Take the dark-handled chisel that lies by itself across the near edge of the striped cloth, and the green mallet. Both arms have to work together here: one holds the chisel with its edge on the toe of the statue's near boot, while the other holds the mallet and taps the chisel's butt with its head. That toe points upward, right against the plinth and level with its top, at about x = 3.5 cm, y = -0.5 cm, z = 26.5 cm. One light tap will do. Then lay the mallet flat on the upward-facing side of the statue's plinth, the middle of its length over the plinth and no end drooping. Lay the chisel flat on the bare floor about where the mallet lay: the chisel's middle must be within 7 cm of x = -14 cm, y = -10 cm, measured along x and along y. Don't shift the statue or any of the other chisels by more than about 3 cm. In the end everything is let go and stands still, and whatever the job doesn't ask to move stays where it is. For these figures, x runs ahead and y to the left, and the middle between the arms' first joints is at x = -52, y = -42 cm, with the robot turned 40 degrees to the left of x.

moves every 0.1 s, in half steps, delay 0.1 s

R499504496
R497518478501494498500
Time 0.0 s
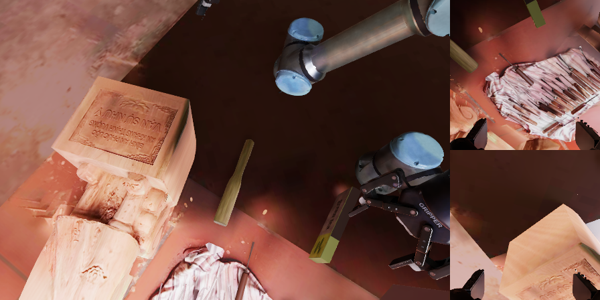C568 R478616394457587475551501414088 L560615260458587473551499414088

R495538454502488494500
R496560427503480492500
R504578404503476491500
R517596381504472489500
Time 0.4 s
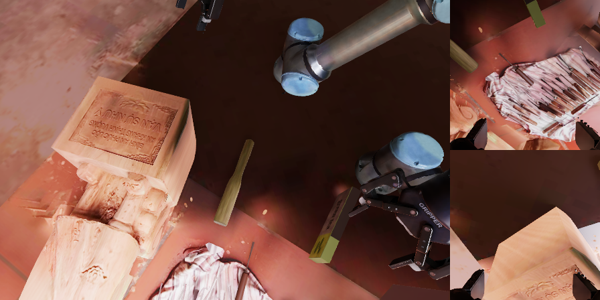C568 R478626382463589472560500420088 L560615260458587473551499414088

R531608363507470487500
R551616350508468488500
R573620348510466491500
R592622354511466493500
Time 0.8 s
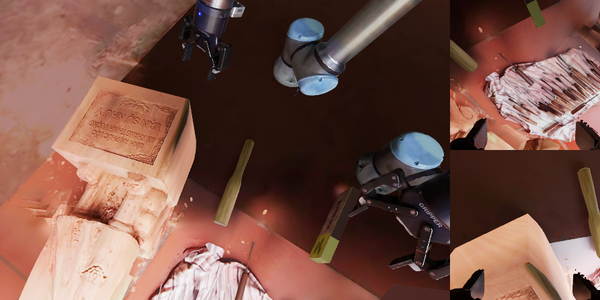C568 R486646356475592471575499433088 L560615260458587473551499414088

R607620366511468493500
R613612383510470495500
R615598403510474497500
R603582424507478498500
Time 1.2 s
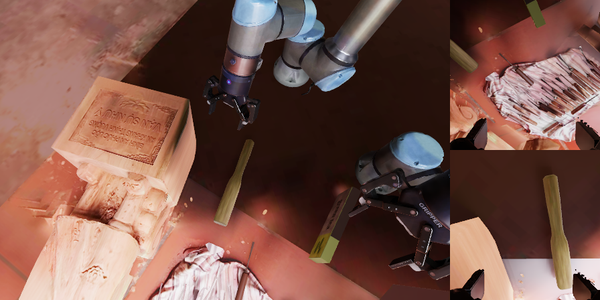C568 R506666334484595473586500449088 L560615260458587473551499414088

R583562446506484500500
R553540470504488499500
R523516489
R505504498
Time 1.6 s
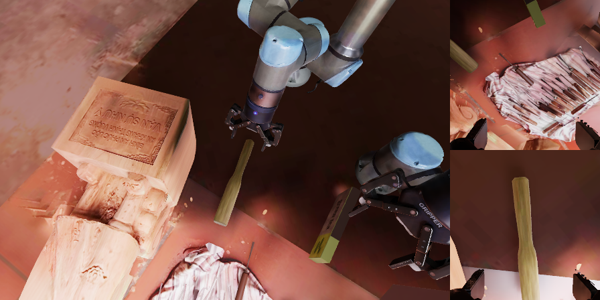C568 R517674327486596474590501456088 L560615260458587473551499414088

hold
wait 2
R494518492
R480566478501496498500
R468624463503490497500
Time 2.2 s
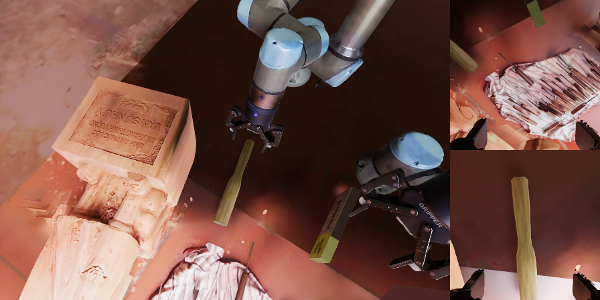C568 R516678326486596474590501457088 L560615260458587473551499414088

R466664463504486495500
R476660471504488495500
R488618485503492497500
R496558494
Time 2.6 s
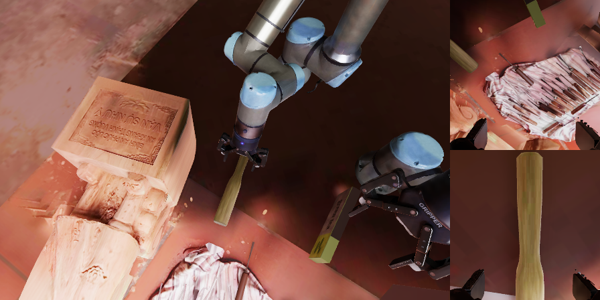C568 R512703320490596475593500463088 L560615260458587473551499414088

R500516500
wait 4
L492504497503498499500
L475518493506494496500
L446538485511488493500
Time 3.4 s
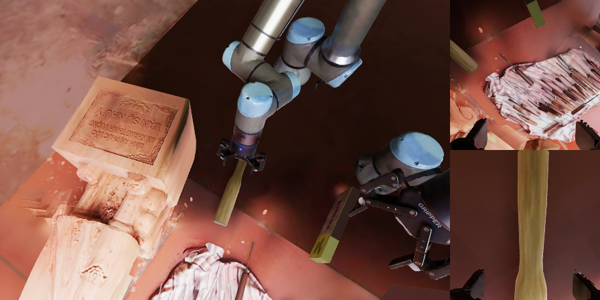C568 R511707320491597476593500464088 L559616259459587474552500415088

L419564478517482489500
L399590469524474485500
L387618460528468482500
L382644454531464479500
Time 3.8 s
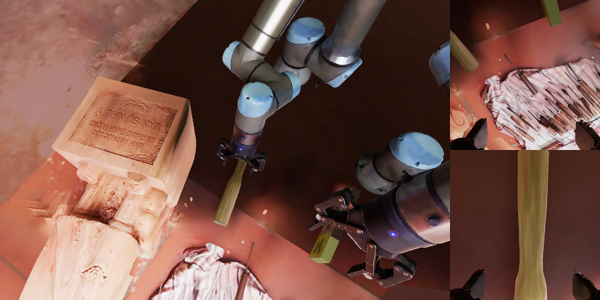C568 R511707320491597476593500464088 L545628255468592480562504422088

L384670449531462477500
L396690446531460477500
L410706447529458476500
L431710450528458476500
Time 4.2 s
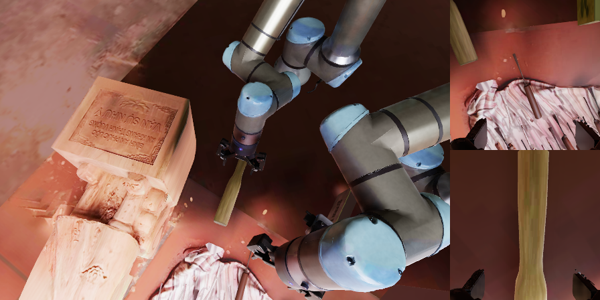C568 R511707320491597476593500464088 L523664245487599494582508443088

L450706457525460477500
L468692463523464478500
L481666474519470483500
L490628481515478486500
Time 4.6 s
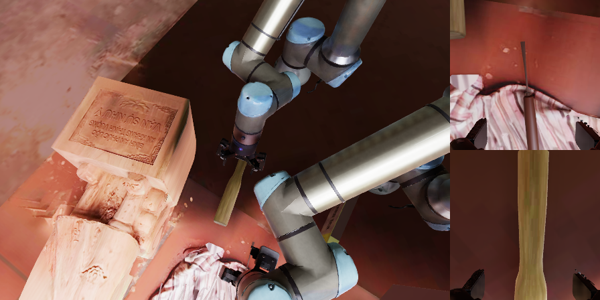C568 R511707320491597476593500464088 L516696239499600506593503462088

L498580489509486493500
L498536493504494495500
L499510497
hold
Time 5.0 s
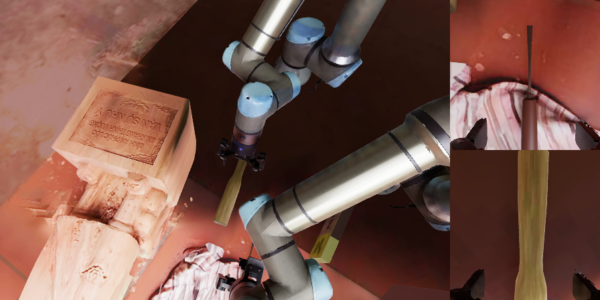C568 R511707320491597476593500464088 L516709237504599512595500470088

hold
hold
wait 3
R500512500500500500474 L500508500500500500470
R502524501500500500474 L500516500500498500470
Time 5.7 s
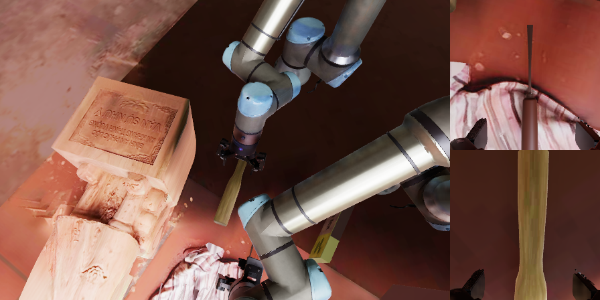C568 R511707320491597476593500464087 L515710237504599512595500470086

R503534503500498500475 L500524500500498500471
R505534504500498500490 L502528501500498500487
R503524503 L502518501
R502524501501500498489 L502518501500500500487
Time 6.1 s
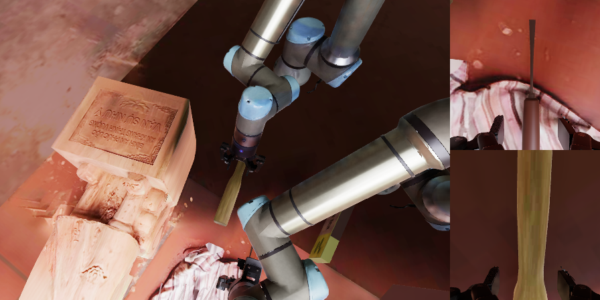C568 R512713320491597476594500465061 L515714237504599512596500471058

R500526500501500498489 L502518501500500500487
R500528500501500498490 L502520501500500500488
R499518502500500500460 L502512501500500500460
R499508502500500500460 L502508501500500500460
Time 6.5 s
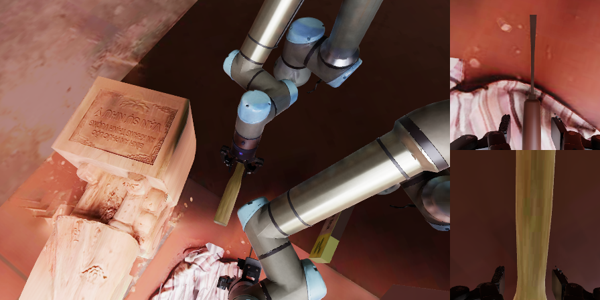C568 R512716320491597476594500465050 L515716237504599512596500471043

R499504502500500500460 L502504501500500500460
R500504500500502500466 L502504501500500500474
R500504500500502500471 L502502501500500500481
R499504502501502498471 L502502501500500500481
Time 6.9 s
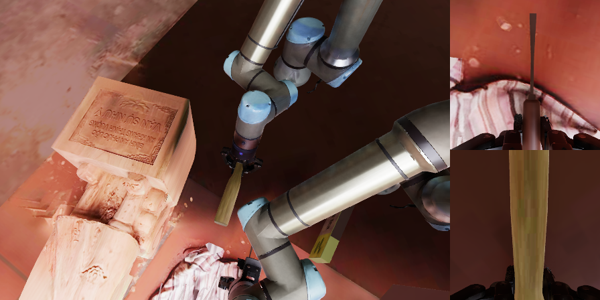C568 R512716320490596475594500465029 L515717237503599511596500471020

R500500500500500500471 L500500500500500500481
R500500500
R501496503
R501498503
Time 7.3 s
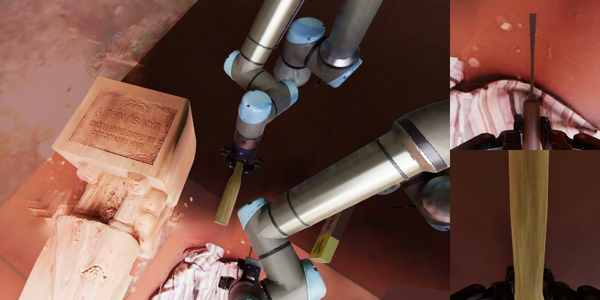C568 R512716321490596475594500465029 L515717237503599511596500471020

hold
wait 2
R500486500 L500492500497502503490
R498470499 L498482499495504509490
R494430498 L494456504486512521490
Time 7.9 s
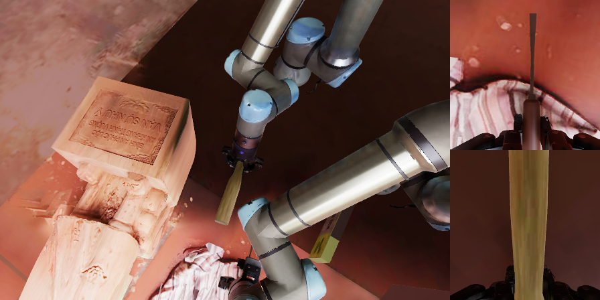C568 R512714321491597476594500465029 L515716237502599510595501470020

R490402499501502503490 L489438507480518527490
R486382497 L483424513476522532490
R485384499501504504490 L478424515476520532490
R482386498500504506490 L470424525475520534490
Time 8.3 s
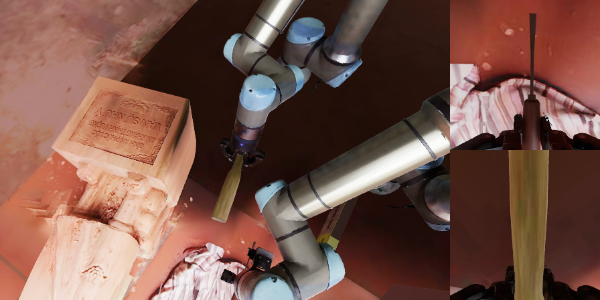C568 R511698321489597476593502464029 L513706238487599499591512460020

R479388499500504506490 L464424530475520534490
R477390498500502506490 L456424540475522534490
R477392498501502504490 L453422543475522534490
R473394497500504506490 L447422549475522534490
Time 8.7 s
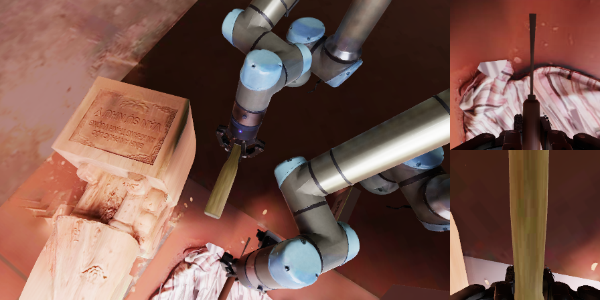C568 R507676321485596477592505462029 L505691245463592486580524444020

R472396496501504504490 L445422548475520534490
R469398498500504506490 L443424552476520532490
R468398499501504504490 L443424552476520532490
R466402499500504506490 L443424552476522532490
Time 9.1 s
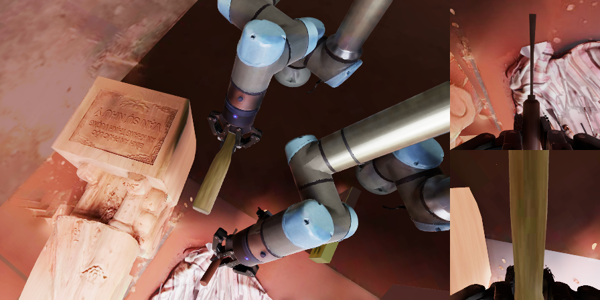C568 R502658320481596478591508460029 L494677254443580479566529431020

R466404499 L443424552477522534490
R465406498501504504490 L445424553475522534490
R465406498501504504490 L445422553475520534490
R461410497501504504490 L445426553476520532490
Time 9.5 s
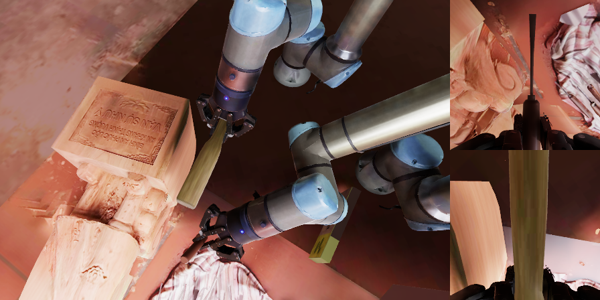C568 R496643320479595478590510458029 L485665262427564478551530420020

R460416499501502504490 L445426553478520533490
R456416497 L445426555476520532490
R458418498501502504490 L443422554476520532490
R456420497 L443424554476520532490
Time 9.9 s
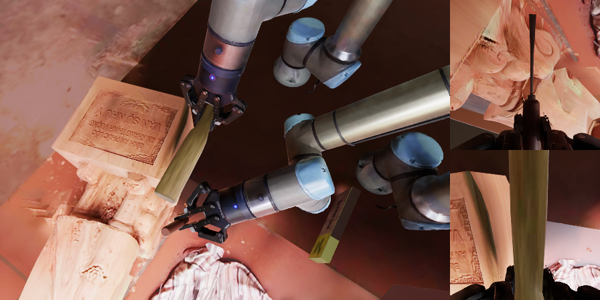C568 R488625319476595479589513457029 L474650273412542480533526409020

R456422497 L443424552475522534490
R452424498499502502490 L445424555475522534490
R452426498 L445422555475522534490
R452428498 L445422555476520532490
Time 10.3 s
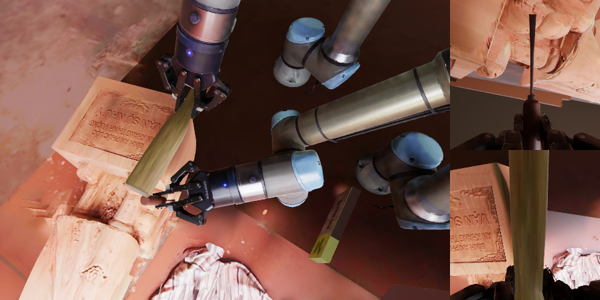C568 R481613319474594479589514456029 L465638282404523487518518403020

R450430497501500503490 L445424555476520532490
R455438497 L450430550479518531490
R458446498 L456438546480518527490
R471462498 L470456532487512519490
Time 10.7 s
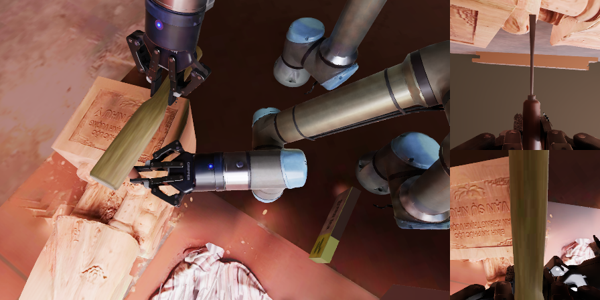C568 R472599319473594479588516456029 L454623292400500498502504400020

R480476497 L479470522492508512490
R490492499 L491486507495504507490
R494496498 L496494505
hold
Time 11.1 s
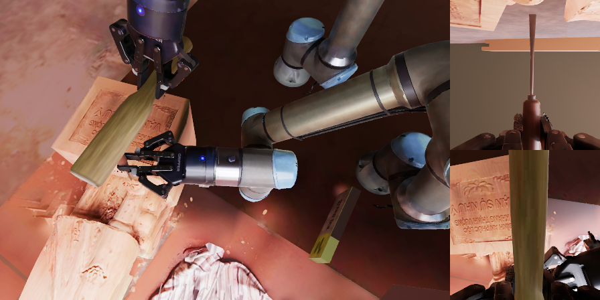C568 R469596318473594479588516456029 L452620295400495502498500400020

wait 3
L501502498
L501504498
L500506500
L500506500
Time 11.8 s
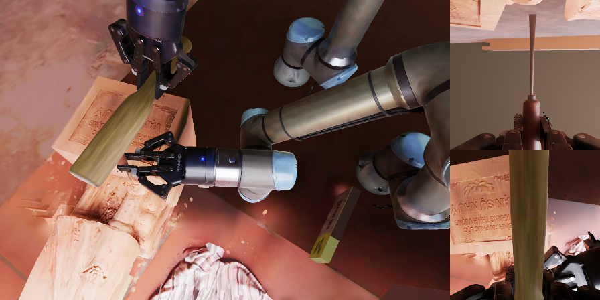C568 R469596318473594479588516456029 L452620295400494502498500400020

L500506500
L500506500
L502506501
L503508499
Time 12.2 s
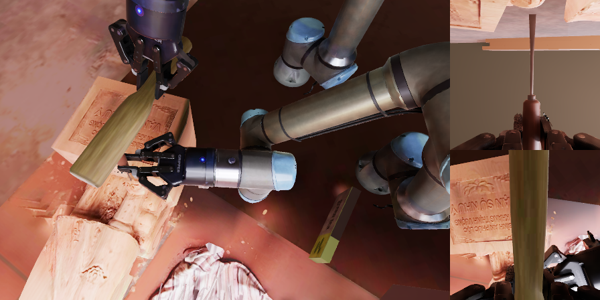C568 R469596318473594479588516456029 L452621295400494502498500400020

L503508499
L500508500
L500506500
L500506500
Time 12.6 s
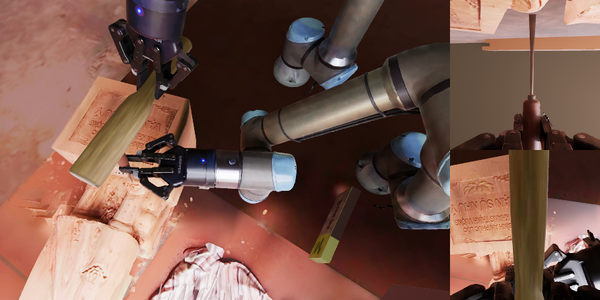C568 R469596318473594479588516456029 L452622295400494502498500400020

L500506500
L500506500
L500506500
L500506500
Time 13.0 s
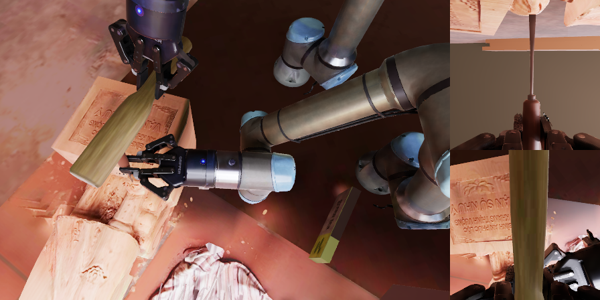C568 R469596318473594479588516456029 L452623295400494502498500400020

L500508500
L500508500
L500508500
L500500500
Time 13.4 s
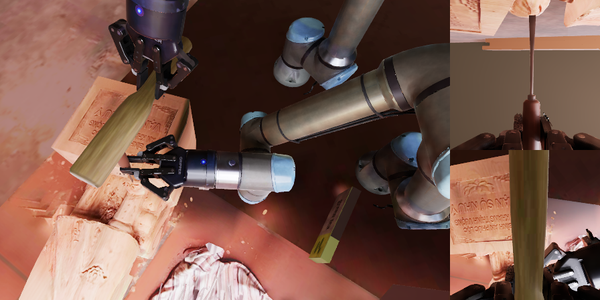C568 R469596318473594479588516456029 L452623295400494502498500400020

hold
L500498500
L500496500
L500494500
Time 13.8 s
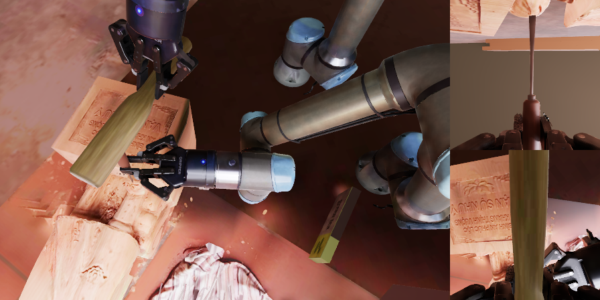C568 R469596318473594479588516456029 L452623295400495502498500400020

L500496500
L500496500
L500496500
L500496500
R499512502
R497524503 L501498498
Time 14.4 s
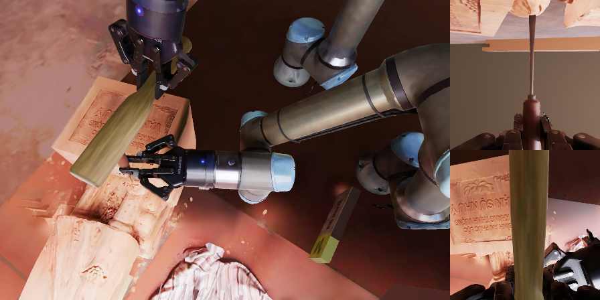C568 R469597318473594479588516456029 L451623295400495502498500400020

R496534505 L501500498
R494530504 L502502501
R496530505 L502502501
R495530502 L500504500
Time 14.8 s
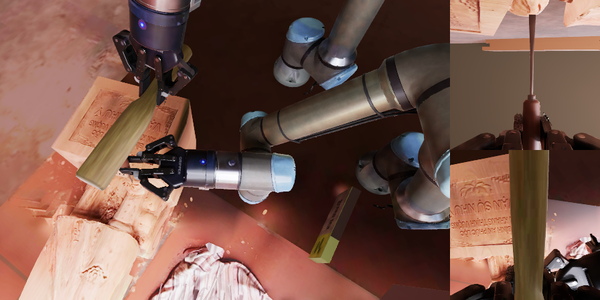C568 R468603319473594480588515456029 L452623295400494502498500400020

R497520503 L500506500
R497512503 L500504500
R499504502
R501492503
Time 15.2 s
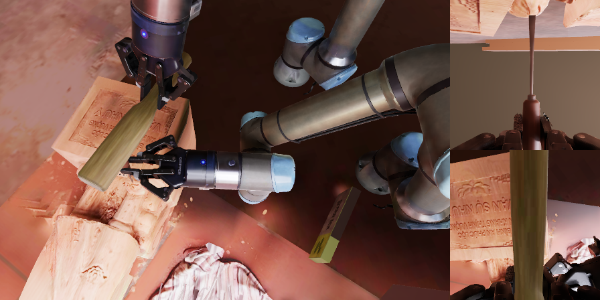C568 R468606319473594479588516456029 L452623295400495502498500400020

R503480503
R506470502
R504470499
R496468505499506497490 L507486498504498495490
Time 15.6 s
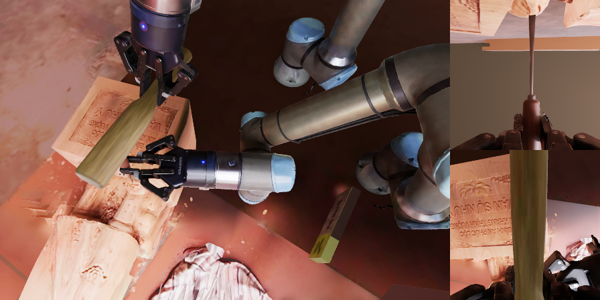C568 R469601319473594479588516456029 L452623295400494502498500400020

R488466511499510497490 L515470495507494487490
R460456530497516497490 L545450480512488477490
R439448546497520497490 L570444470516486467490
R450462540497516497490 L557460476512490477490
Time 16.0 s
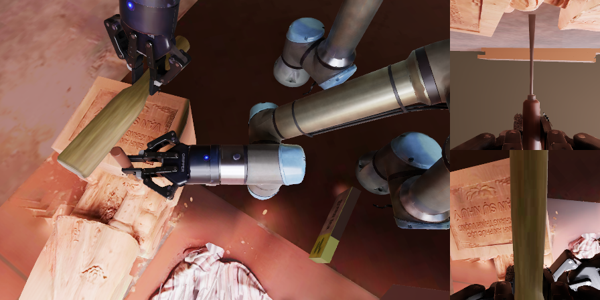C568 R463594323473594480584513448029 L458617291400507496504506400020

R479484516498508499490 L525482490506496489490
hold
hold
hold
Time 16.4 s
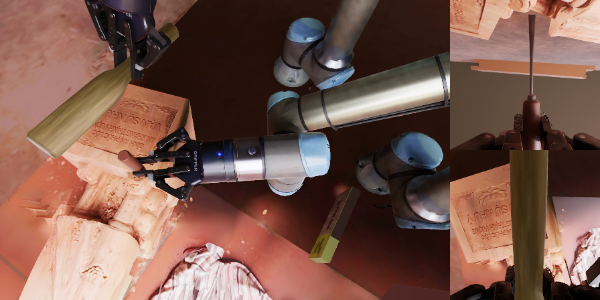C568 R460592325473594480583512445029 L461614290401512495506508401020

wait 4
R491516501499504497490
R470558506498516495490
R443616516493534489490
R426672529493550485490
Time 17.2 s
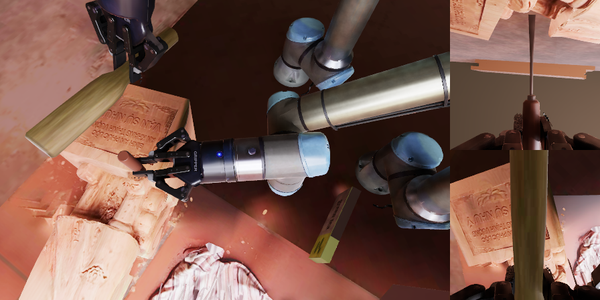C568 R456600326473594481578510438029 L461614290401512495506508401020

R426702542491560482490
R440712551491562482490
R457700557491558484490
R475666553492548487490
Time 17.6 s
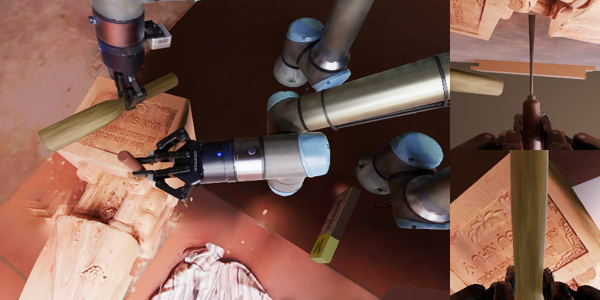C568 R445637335477596485550498413029 L461614290401512495506508401020

R489610537494532492490
R496552518499514497490
R499516504
hold
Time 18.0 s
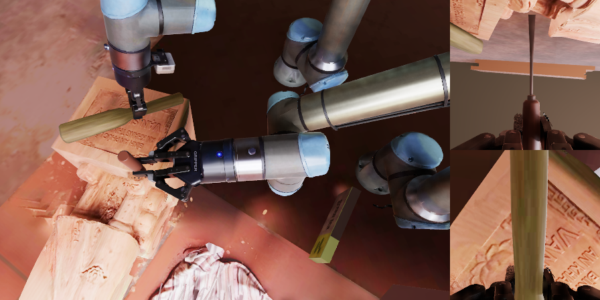C568 R443650340478596486537495407029 L461614290401512495506508401020

hold
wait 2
L513508500503498497490
L547534498510494484490
L597572496518490468490
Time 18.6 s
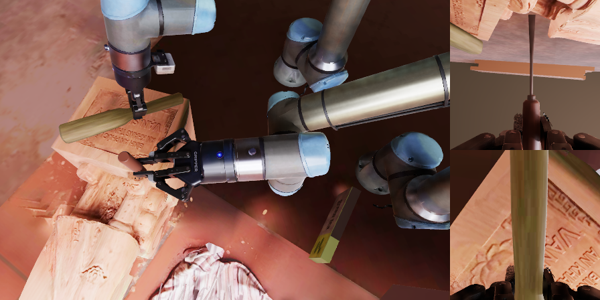C568 R443651339478597486537495407029 L464616290401515494508510401020

L639604492522484455490
L657620487523482453490
L647614486517480459490
L606584489511486474490
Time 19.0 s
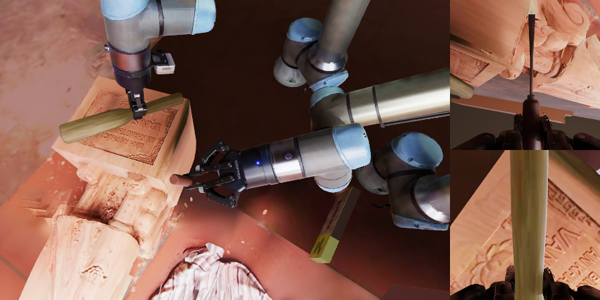C568 R443651339478597486537495407029 L486634288409540488521518404020

L552540497505494487490
L515512499
hold
hold
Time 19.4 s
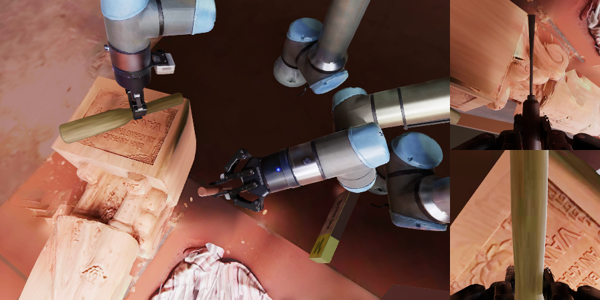C568 R443651339478597486537495407029 L496642287414548486526520406020

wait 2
L497506503501500498490
L487526508505498491490
L473558516512498479490
L462590525518496466490
L460618530524494456490
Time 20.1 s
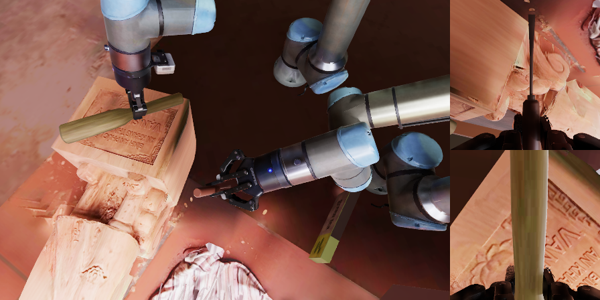C568 R443651339478597486537495407029 L492650289420558488529522407020

L465638532529488449490
L474654533531484443490
L488660534531480437490
L501660534530476434490
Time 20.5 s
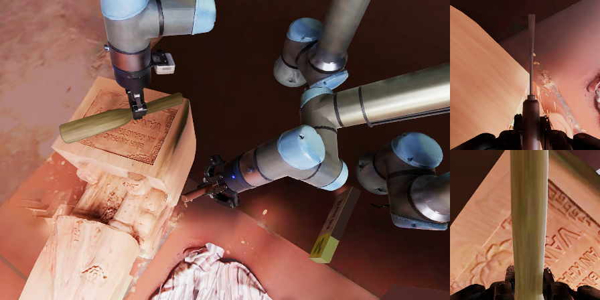C568 R443651339478597486537495407029 L487673294441581494543526414020

L516652533528472433490
L527640531524470437490
L537624528521470440490
L540602525517472447490
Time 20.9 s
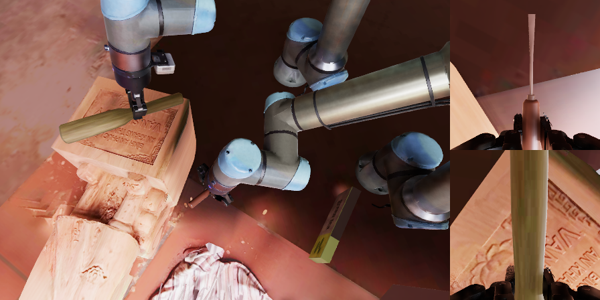C568 R443651339478597486537495407029 L491702301483598504569515429020

L537582522512474453490
L530558517508480465490
L518536509504488478490
L509516503501494490490
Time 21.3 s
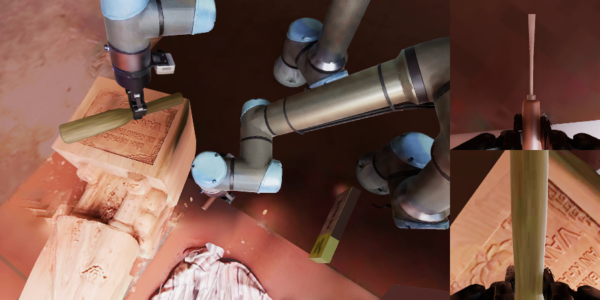C568 R443651339478597486537495407029 L497714304506599510579501439020

L502504501
hold
hold
hold
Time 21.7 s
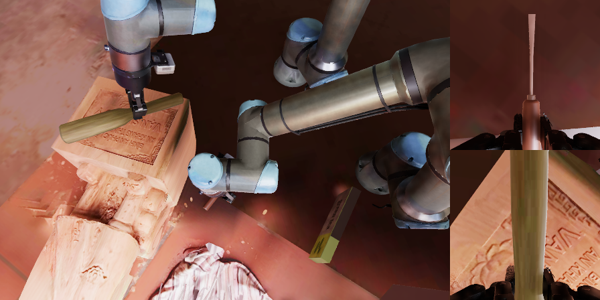C568 R443651339478597486537495407029 L497715304508599510580500440020

hold
R500506500 L500506500
R500512500 L500508500
R498512499 L500510500
R498510499 L502508501
R500506500 L503510499
R500504500 L502510501
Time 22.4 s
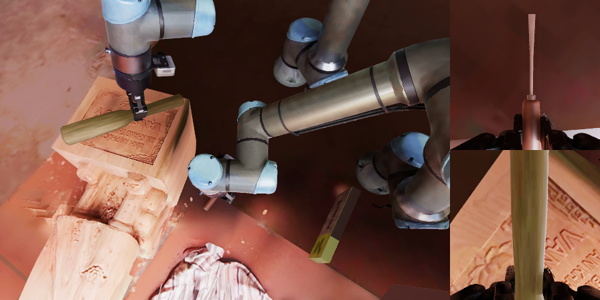C568 R443653339478597486537495407029 L497716304507599510580500440020

R500502500500500500521 L502508501
R500500500500500500521 L502506501
R500500500500500500521 L502504501500502500525
R500500500501500498515 L502504501500502500525
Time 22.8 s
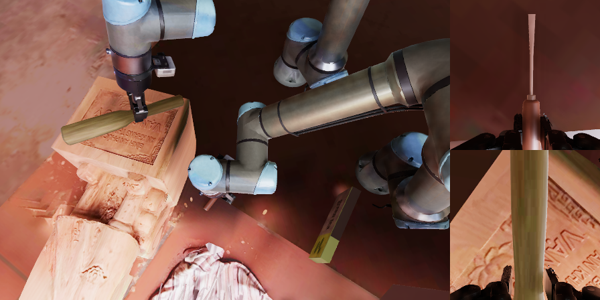C568 R443653339478597486537495407042 L497717304507599510580500440020

L502502501500500500525
L502500501500500500515
R499486502500500500505 L503488499500500500508
R501474503500500500505 L503476499500500500505
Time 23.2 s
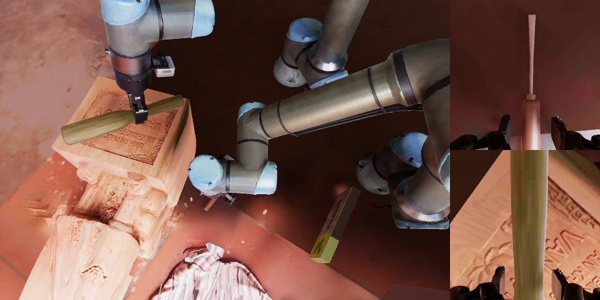C568 R443653339479597486537495407051 L497717304508599510580500440045

R500430511499500502517 L503430492500500500520
R502394518497500501513 L502394488500500500516
R503368529497500501525 L505368480499500502530
R506370532500500500514 L508372477500500500517
